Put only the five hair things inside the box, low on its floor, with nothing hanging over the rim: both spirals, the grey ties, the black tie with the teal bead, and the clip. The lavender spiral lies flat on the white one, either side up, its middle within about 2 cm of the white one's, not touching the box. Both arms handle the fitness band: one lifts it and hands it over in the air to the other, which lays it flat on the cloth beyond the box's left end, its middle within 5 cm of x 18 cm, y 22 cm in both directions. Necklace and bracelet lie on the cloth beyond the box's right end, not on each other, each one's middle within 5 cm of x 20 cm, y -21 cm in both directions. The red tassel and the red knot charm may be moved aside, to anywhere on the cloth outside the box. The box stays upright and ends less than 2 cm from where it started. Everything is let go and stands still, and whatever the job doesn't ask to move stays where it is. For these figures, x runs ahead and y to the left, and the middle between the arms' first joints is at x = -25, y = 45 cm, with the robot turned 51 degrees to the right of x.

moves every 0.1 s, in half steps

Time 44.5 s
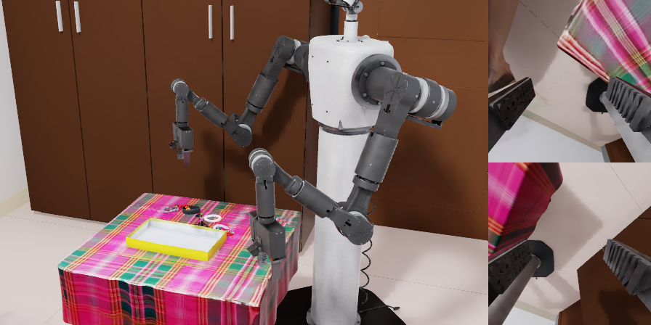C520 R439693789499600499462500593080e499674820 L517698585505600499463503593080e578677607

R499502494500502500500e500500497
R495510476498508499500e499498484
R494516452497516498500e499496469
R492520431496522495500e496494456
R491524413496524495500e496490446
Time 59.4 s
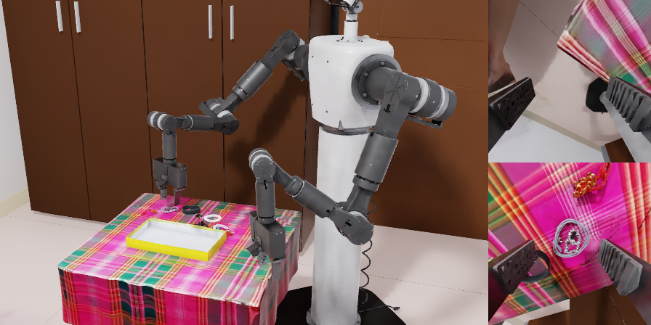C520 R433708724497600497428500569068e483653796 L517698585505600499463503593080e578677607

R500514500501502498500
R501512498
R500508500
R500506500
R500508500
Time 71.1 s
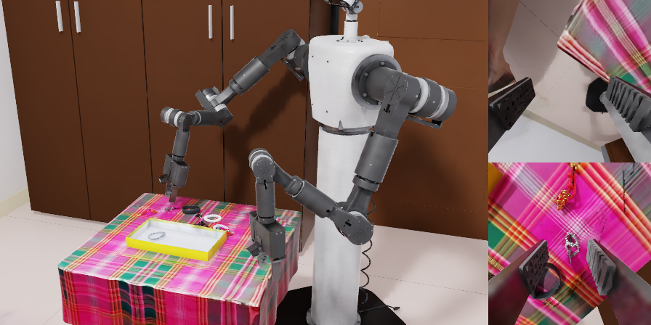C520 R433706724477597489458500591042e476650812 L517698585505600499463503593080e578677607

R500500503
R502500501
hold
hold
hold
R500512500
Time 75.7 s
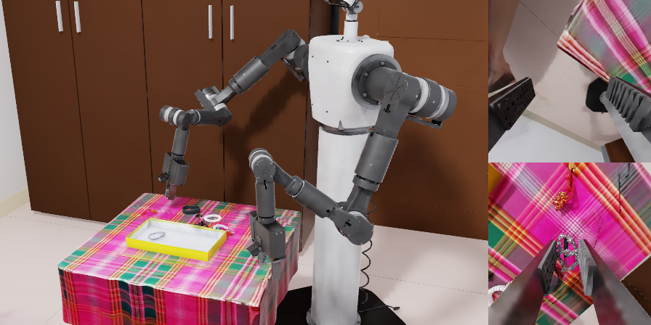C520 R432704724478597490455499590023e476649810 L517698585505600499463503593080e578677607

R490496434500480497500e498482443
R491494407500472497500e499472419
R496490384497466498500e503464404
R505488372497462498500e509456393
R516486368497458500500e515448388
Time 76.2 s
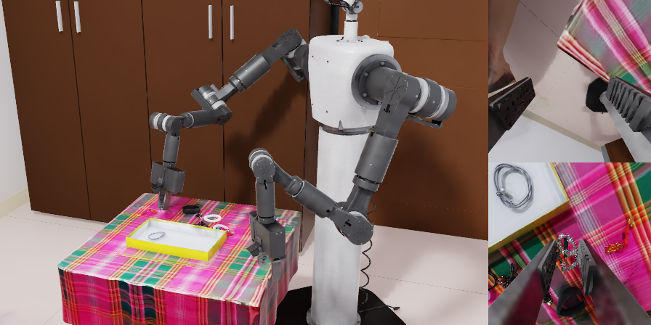C520 R430704697484597483430501571023e477640789 L517698585505600499463503593080e578677607

R528486372497456500500e521442390
R537486382500458500500e528440395
R541488398502462501500e530442405
R545490416500466503500e530450425
R539492439500474503500e524462445
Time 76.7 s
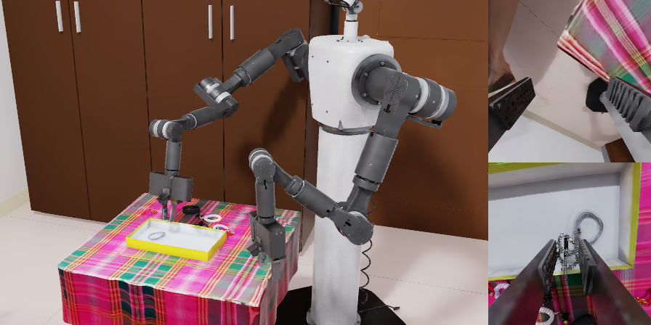C520 R439702671490597478409500542023e483627766 L517698585505600499463503593080e578677607

R523496467502486501500e516476467
R508498486e508490486
R504498495
hold
hold
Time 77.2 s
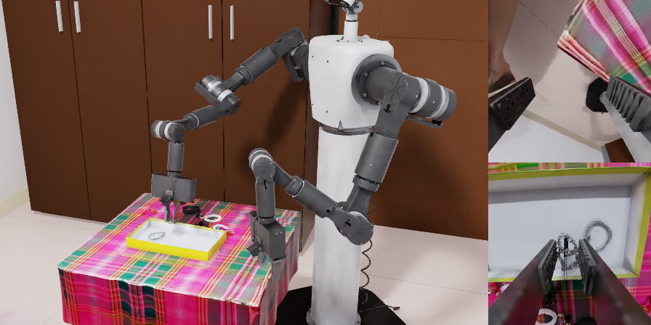C520 R441701668491597478407500538023e485625762 L517698585505600499463503593080e578677607

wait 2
R500512500
R500524500
R503528500
R503528500
R503528500
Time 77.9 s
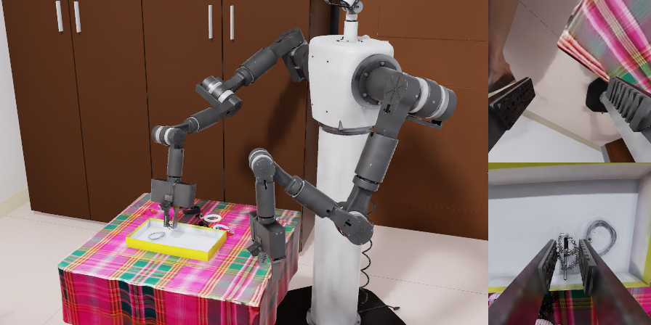C520 R440706668490597478407499538023e486625760 L517698585505600499463503593080e578677607

R503530500
R503530500
R503518500
R503512500
R503514500
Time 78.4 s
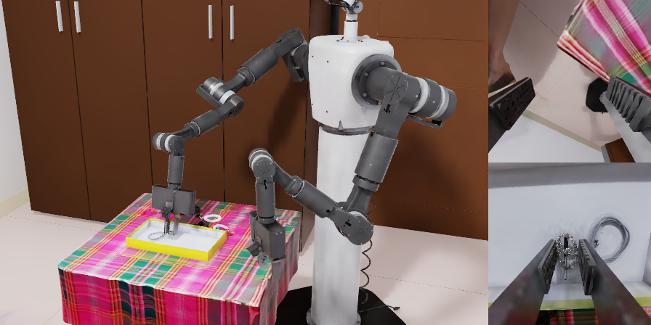C520 R440712668490597478407499538023e488625759 L517698585505600499463503593080e578677607

R503512500
R501508498
R500504500500500500514
R502500501500500500509
R500500500
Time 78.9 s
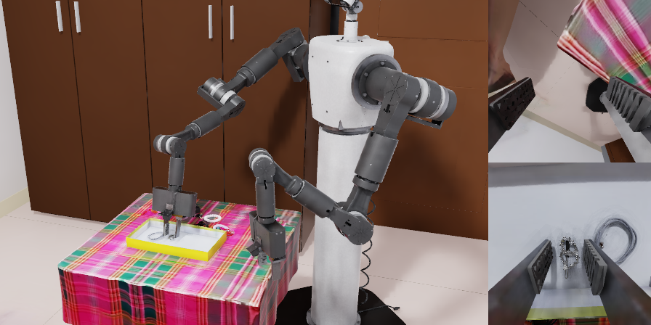C520 R441713667490597477407499538033e489625758 L517698585505600499463503593080e578677607

hold
hold
hold
hold
R500488500
R500476500
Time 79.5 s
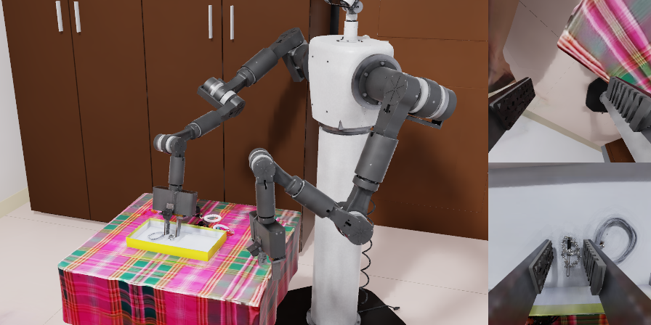C520 R441712667491597478407500538032e488625758 L517698585505600499463503593080e578677607

R497474500
R497472500
R497472500
R497472500
R497484500
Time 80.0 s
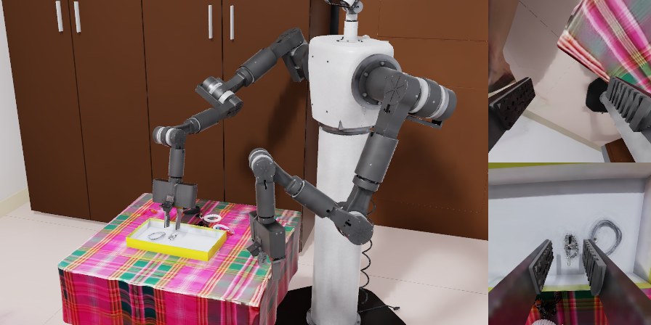C520 R441705667491597478407500538032e486625760 L517698585505600499463503593080e578677607

R497484500500500500540
R500476500500500500540
R498470499499500502523
R497476500
R497490500
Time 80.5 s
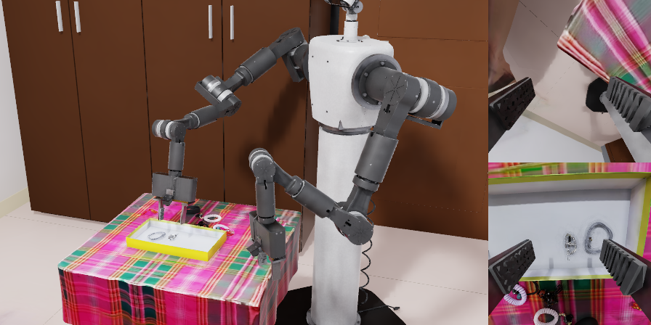C520 R441700667491597477407500537072e485625762 L517698585505600499463503593080e578677607

hold
hold
hold
R500500503501502498500e499502502
R505502509501508496500e497508508
R515504517501514496500e494522521
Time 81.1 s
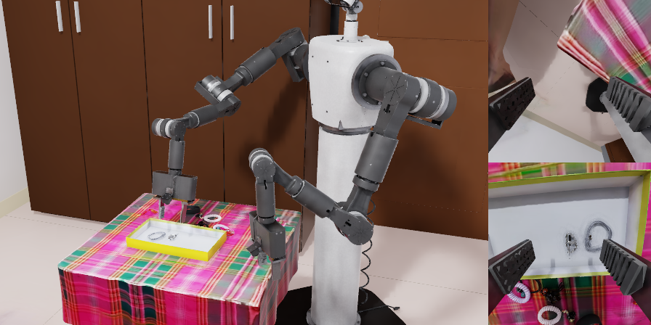C520 R442699668491597478409501542072e484626763 L517698585505600499463503593080e578677607

R517508531502520494500e492532530
R525512540505524491500e493538535
R531514549506528492500e494542538
R539516555506532492500e495548546
R544518564507534490500e497550550
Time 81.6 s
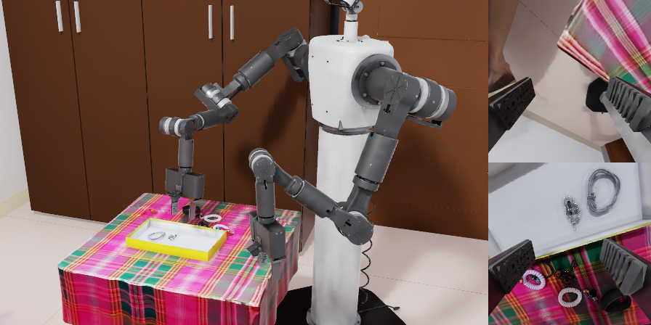C520 R451701680494599484424505565072e483636773 L517698585505600499463503593080e578677607

R548520569509534492500e498550552
R551520572509532495500e501548551
R554518571509530495500e504546551
R552516570510528497500e505542546
R547514564508524499500e505536542
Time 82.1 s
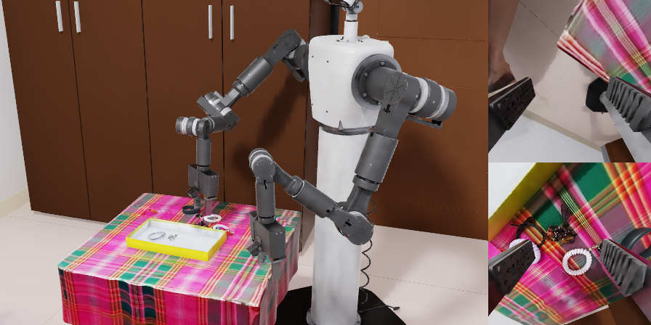C520 R465705698496600494448503585072e483647785 L517698585505600499463503593080e578677607

R540512553507520498500e505528536
R528510542506514499500e505520526
R516506525503508500500e503512515
R505502509e501504506
hold
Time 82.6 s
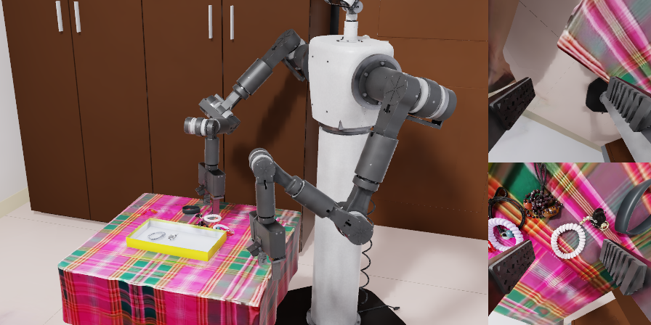C520 R471707706496600498456500590072e484651791 L517698585505600499463503593080e578677607

hold
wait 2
R499508502500498500500
R500514500
R499516502502498501500
R500514500502496501500
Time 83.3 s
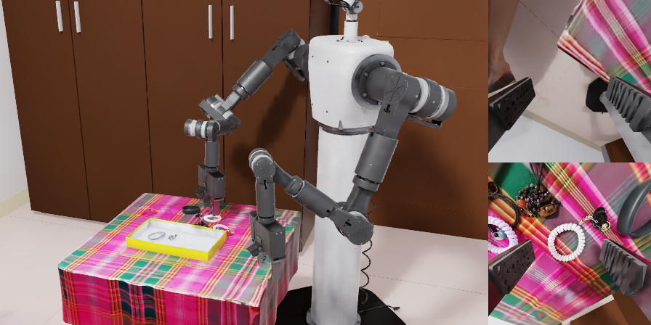C520 R471709706496600498454500589072e484652791 L517698585505600499463503593080e578677607

R503512500
R500510500501498498500
R500508500
R500508500
R500508500
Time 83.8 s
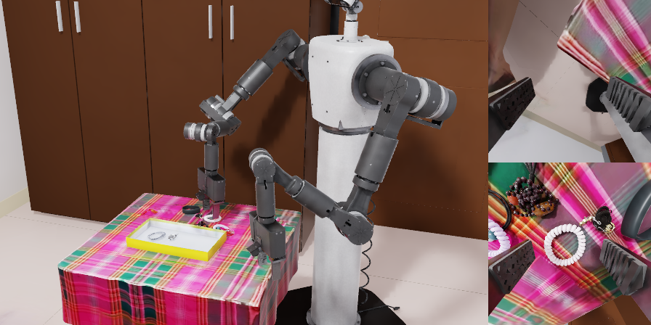C520 R471712706497600499453499588072e485652791 L517698585505600499463503593080e578677607

R502508501
R502506501
R500506500
R500506500
R500506500
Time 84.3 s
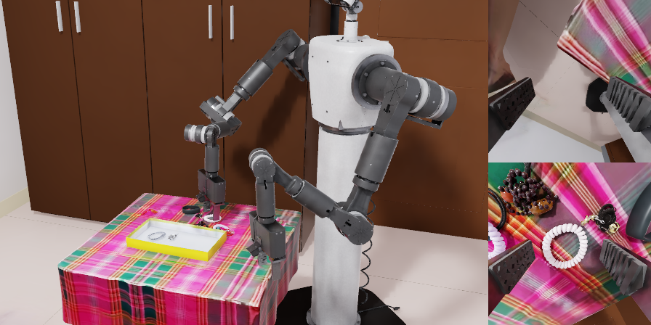C520 R471713707497600499453499588072e485653791 L517698585505600499463503593080e578677607

R500504500
R500504500
R500506500
R500506500
R500504500
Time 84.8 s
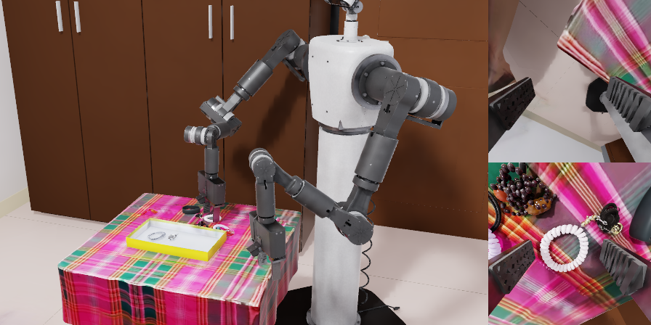C520 R471715707497600499453499588072e485654791 L517698585505600499463503593080e578677607

R500504500
R502504501
R503504500
R500506500
hold
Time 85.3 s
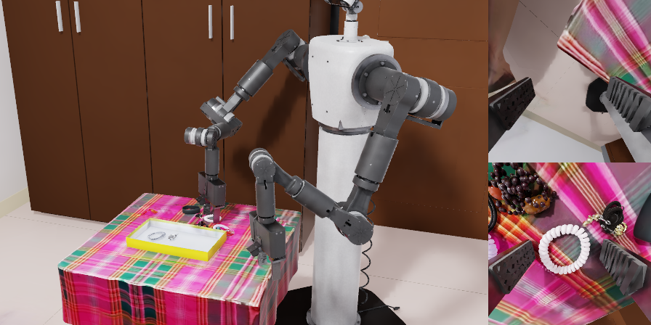C520 R471716707497600499453499588072e486654792 L517698585505600499463503593080e578677607

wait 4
R502500497
R505502494
R504502495500500500495
R501502498500500500495
R501500498499500502490
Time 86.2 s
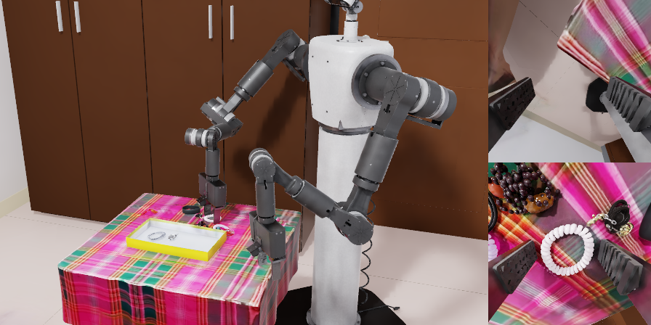C520 R472716706496600499453499588065e486654791 L517698585505600499463503593080e578677607

R501500498500500500490
R500500500500500500490
R500498500500500500490
R500500500500500500490
R500500500500500500490
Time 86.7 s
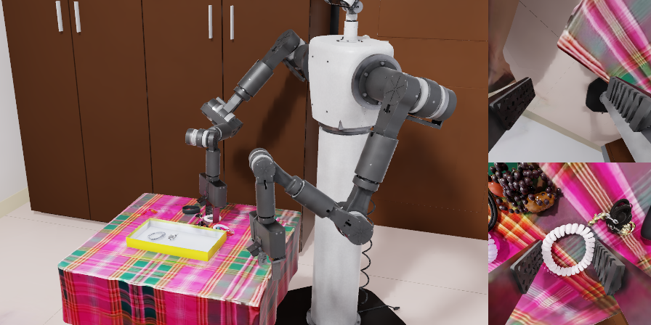C520 R472717706496600499453499588050e486654791 L517698585505600499463503593080e578677607

R500500500500500500490
R500500500500500500495
R500500500498500499495
R500488500500500500495
R500476500500500500505
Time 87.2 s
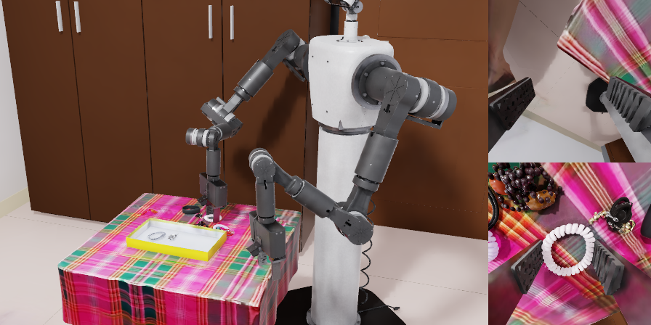C520 R472716706497600499453499588050e486654791 L517698585505600499463503593080e578677607

R498472499
R498470499
R498480499
R498482499
R499476502
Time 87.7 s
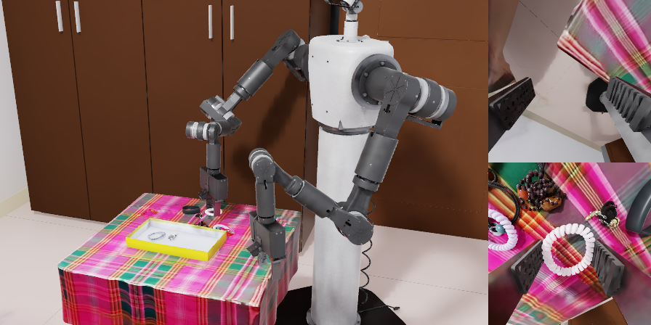C520 R473710706497600499453500588050e485652790 L517698585505600499463503593080e578677607

R498472499
R498470499
R498480499
R497494498
hold
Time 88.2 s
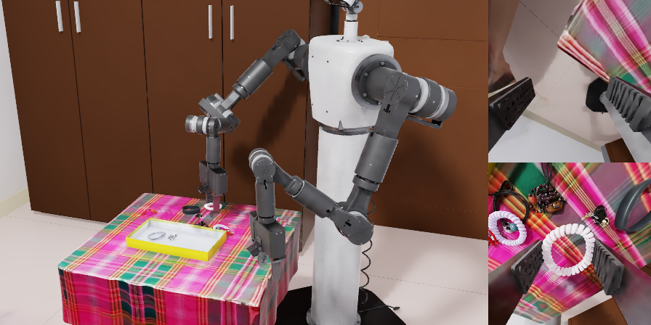C520 R473705706497600499453500588050e484650790 L517698585505600499463503593080e578677607

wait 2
R499500494500496500500e500498497
R496500479497490500500e499492489
R494498455493482500500e500486477
R492496435490472500500e500478464
R490496421489466501500e501470456
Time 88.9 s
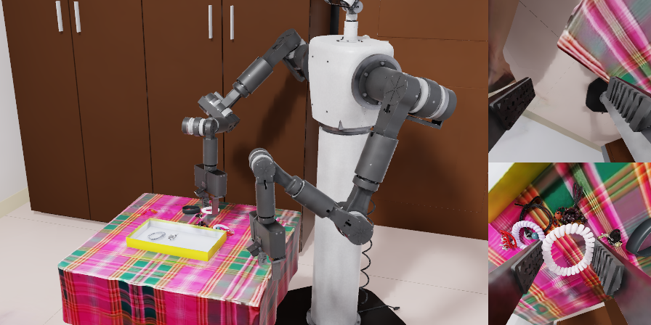C520 R470705695497600492438504578050e484647784 L517698585505600499463503593080e578677607

R489494413488462503500e502464448
R489490406486458505500e505460444
R488488405487456507500e508458443
R488488407487458510500e511456443
R489486413489460511500e511456446
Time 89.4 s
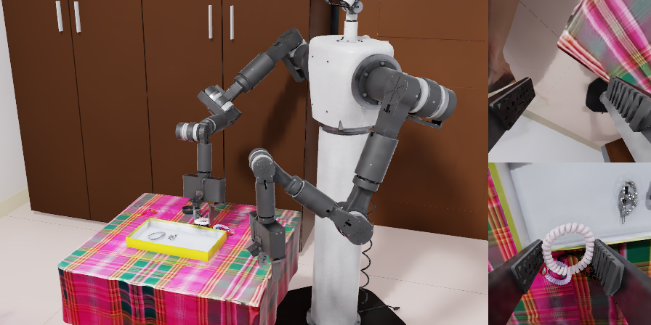C520 R466703670497598479411507545050e485637771 L517698585505600499463503593080e578677607

R490486421490464513500e513458450
R491486433490468513500e512462459
R493488447491474511500e510468467
R492490461495482509500e510476475
R495494476498490506500e508486483
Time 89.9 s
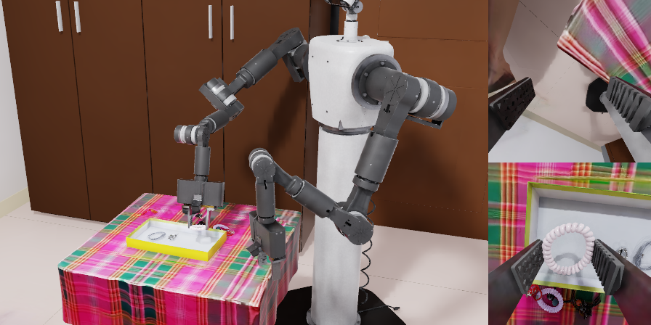C520 R464701656494595471402500522050e488629762 L517698585505600499463503593080e578677607

R500496490e503494492
hold
hold
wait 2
R500512500
R501524498
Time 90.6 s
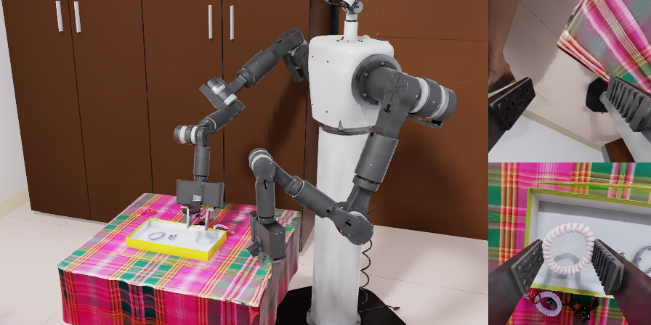C520 R463701655493595470402499521050e488628761 L517698585505600499463503593080e578677607

R503528500
R504530501
R502530501
R503528500
R503530500
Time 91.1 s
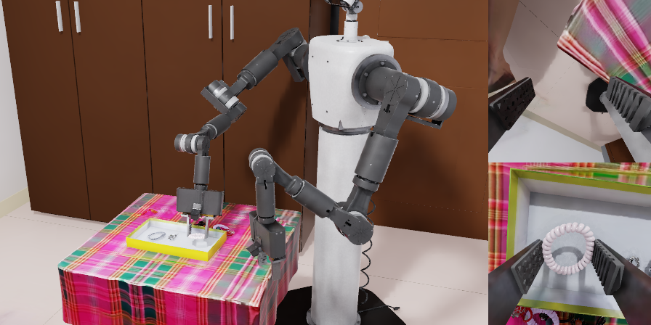C520 R463708655493595470402499521050e490630760 L517698585505600499463503593080e578677607

R503518500
R502512501
R500514500
R502512501
R503508500
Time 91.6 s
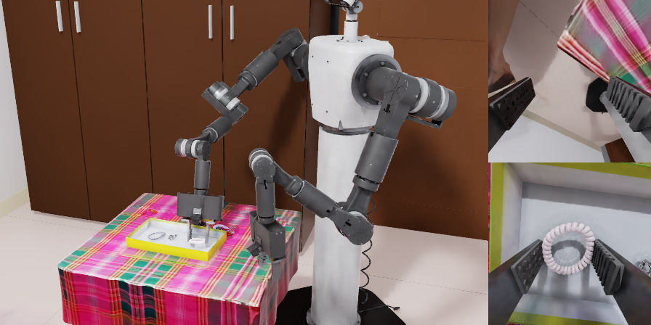C520 R463712655493595470402499521050e491631759 L517698585505600499463503593080e578677607

R501504498500500500514
R500502500500500500513
hold
hold
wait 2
R502488501
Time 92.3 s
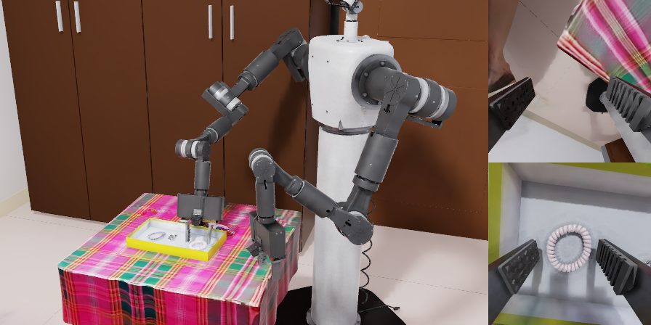C520 R464712655493595470402499521063e491631759 L517698585505600499463503593080e578677607

R500476500
R500472497
R498472499
R498470499
R497470500
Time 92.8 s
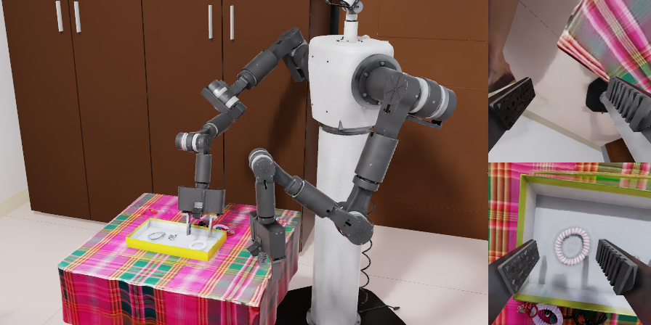C520 R464705654493595470402500521063e490630760 L517698585505600499463503593080e578677607

R497484500
R497484500500500500495
R500476500500500500495
R498470499
R497474500
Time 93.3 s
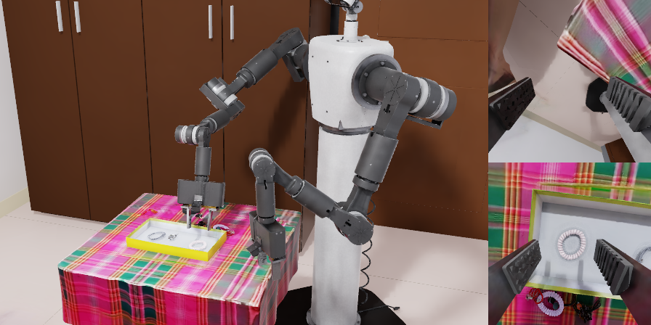C520 R464700654493595470402500520059e488628761 L517698585505600499463503593080e578677607

R497488500
hold
hold
hold
Re500498500
R499500504501506496500e499500502
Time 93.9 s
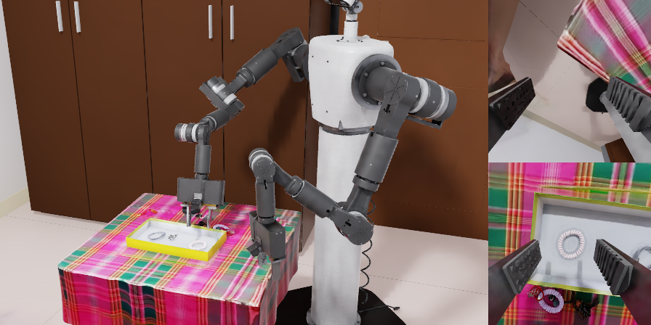C520 R464699654493595470402500521058e488628761 L517698585505600499463503593080e578677607

R499502512502514494500e496502505
R499504517502518494500e494504508
R497506523503522492500e493506512
R496506528505528491500e493506512
R497506530505534491500e492506514
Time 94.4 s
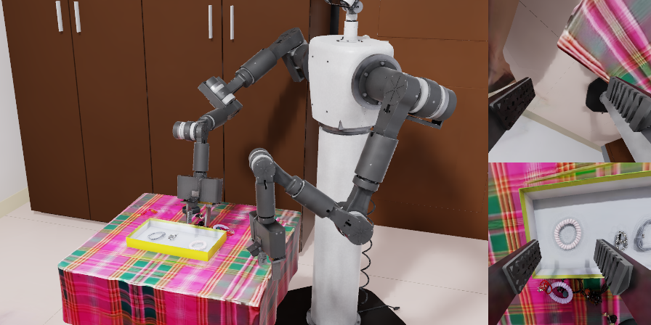C520 R463699660494596474410506544058e486628763 L517698585505600499463503593080e578677607

R497508533505536491500e491506515
R496510538507538490500e489506517
R497508540507542490500e491506515
R498508542507542490500e490508520
R496510545507544490500e489508521
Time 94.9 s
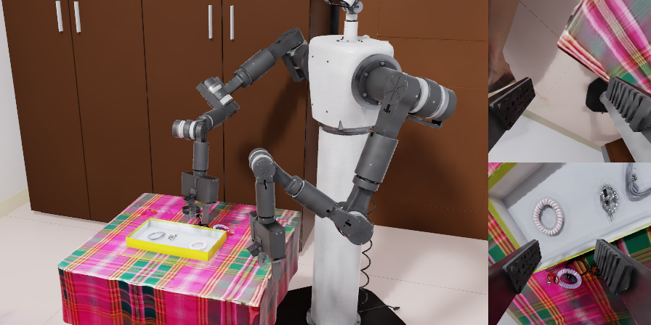C520 R463701671495598482436510576058e483630768 L517698585505600499463503593080e578677607

R496508545507546490500e489508521
R497508546508544493500e489508521
R499508544509544495500e489508521
R500508543508542496500e490508520
R501506541507540498500e491508521
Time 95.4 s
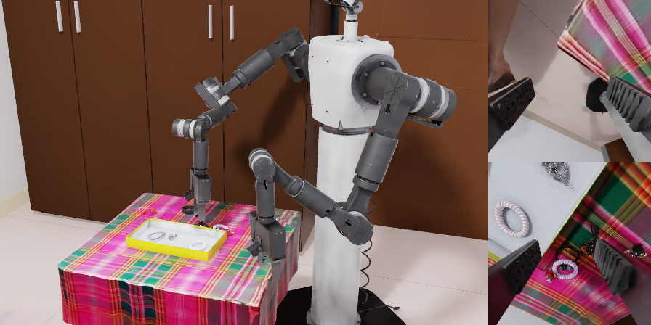C520 R463702681495599491471507595058e481632773 L517698585505600499463503593080e578677607

R500506540508536496500e490506520
R499506537505534496500e492506517
R500504533506532499500e492506517
R498504529506526499500e496504512
R500504520503520500500e495502509
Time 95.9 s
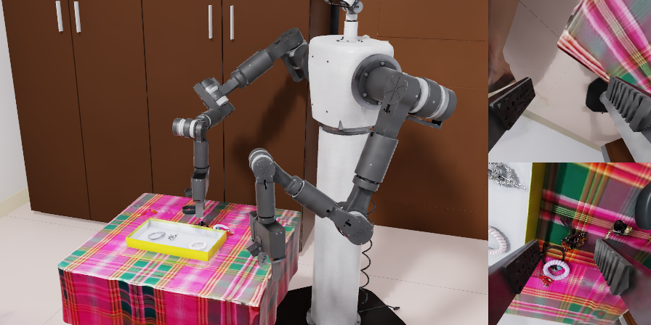C520 R463704691496600499505502600058e479633777 L517698585505600499463503593080e578677607

R501504516503514500500e497502508
R500502510503506500500e498502503
Re499500502
hold
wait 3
R500508500
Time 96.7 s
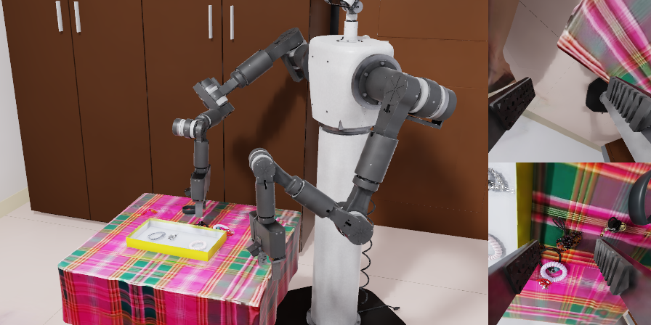C520 R463704693496600500510500600058e478634778 L517698585505600499463503593080e578677607

R498516499
R500518497
R502516497
R502514497
R501512498
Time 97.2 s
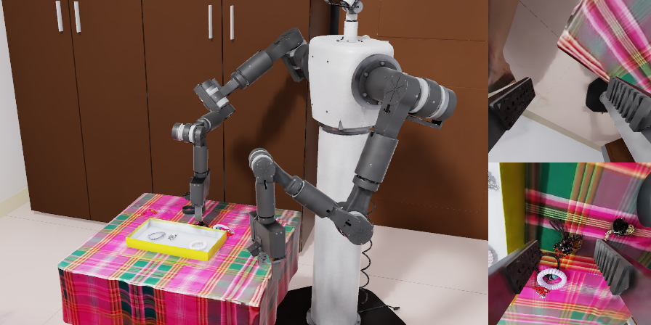C520 R462708693496600501510500599058e479635778 L517698585505600499463503593080e578677607

R501512498
R501508498
R501506498
R500508500
R500508500
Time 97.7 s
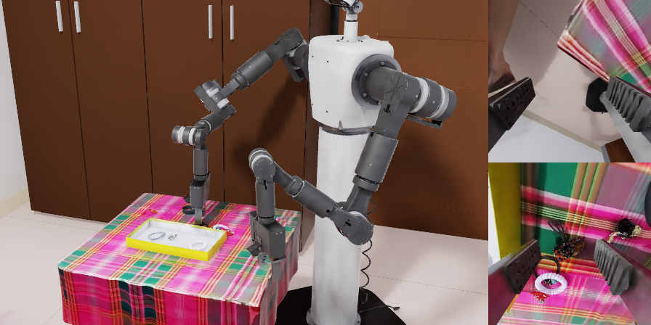C520 R462711693496600501510500599058e480636777 L517698585505600499463503593080e578677607

R503508500
R503506500
R501506498
R500506500
R502504501
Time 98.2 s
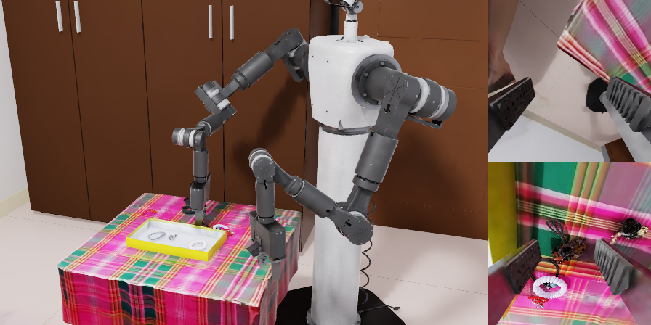C520 R463712693496600501510500599058e480636777 L517698585505600499463503593080e578677607

R500504500
R501506498
R501504498
R500504500
R502504501
